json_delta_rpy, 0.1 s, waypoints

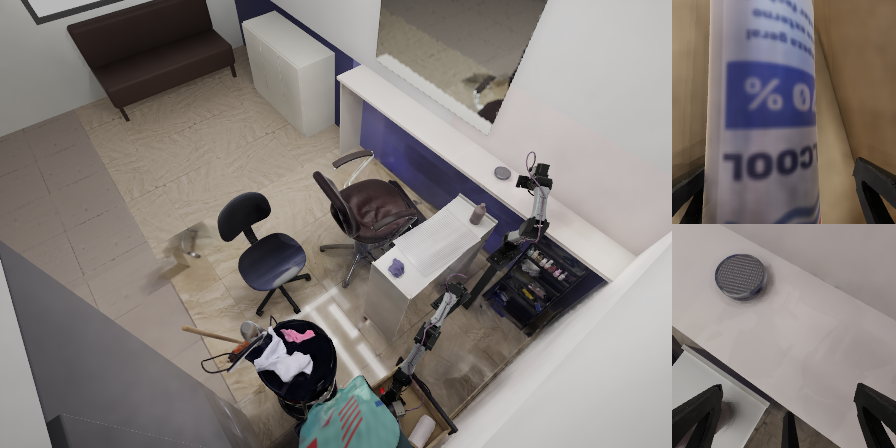R 158 -459 593, 37 -53 -76, -82 -57 -1, 88. L -200 827 62, -32 54 -78, 34 83 43, 89. Camera -263 1209 2139, 45 -35 -82, -61 -79 0

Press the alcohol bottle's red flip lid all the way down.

{"right": {"position": {"x": 0.4, "y": -0.5, "z": 0.5}, "rotation": {"roll": 0.0, "pitch": 0.1, "yaw": 0.8}, "grip": 1.00}, "left": {"position": {"x": 2.0, "y": -4.0, "z": -2.0}, "rotation": {"roll": -1.6, "pitch": -0.9, "yaw": -0.4}, "grip": 1.00}}
